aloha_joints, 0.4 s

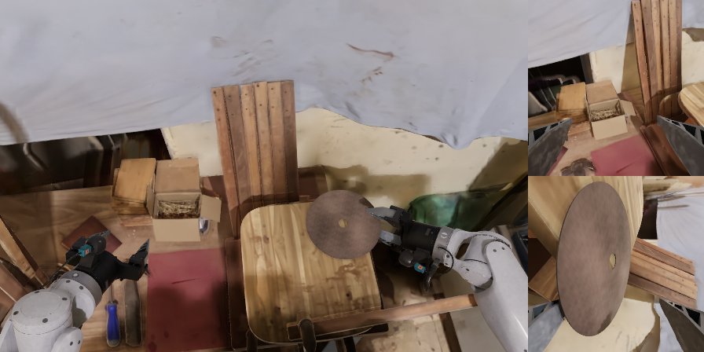R joints 63 17 -66 -109 -14 -44 22, 419 -236 30, 55 77 -34, 19 28 94, 82. L joints 1 26 -28 -136 -117 52 10, 357 293 151, 78 -24 -57, -28 -96 2, 83. Camera 23 35 974, 49 -2 -87, -6 -100 -1
[0.026, 0.461, -0.484, -2.374, -2.039, 0.907, 0.172, 1.00, 1.104, 0.298, -1.145, -1.908, -0.237, -0.761, 0.393, 0.99]

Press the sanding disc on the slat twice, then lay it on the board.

[0.026, 0.461, -0.484, -2.374, -2.039, 0.907, 0.172, 1.00, 1.098, 0.289, -1.106, -1.918, -0.190, -0.754, 0.435, 0.33]
